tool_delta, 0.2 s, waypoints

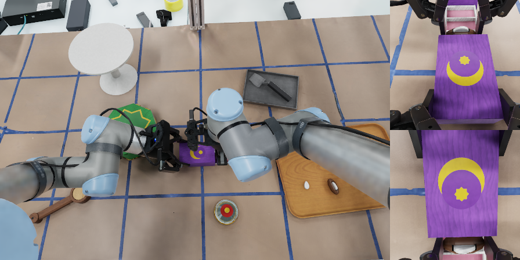R 38 767 263, 0 100 0, -3 0 100, 49. L -68 767 258, 71 71 2, 2 0 -100, 71. Camera 796, -5 91 41, 100 5 0

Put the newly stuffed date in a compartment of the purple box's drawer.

R499499502500500501507 L500500500500500500480
